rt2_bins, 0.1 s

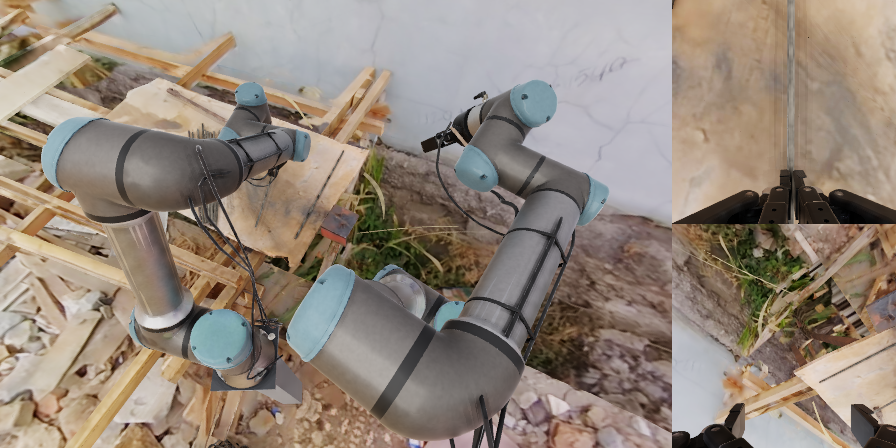R 441 -256 303, 52 24 -82, -42 91 0, 87. L 564 210 52, 0 0 -100, 19 98 0, 6. Camera -178 -2 965, 51 1 -86, -2 -100 -2

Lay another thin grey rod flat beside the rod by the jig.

0 128 128 128 128 128 128 0 126 114 125 128 128 120 255
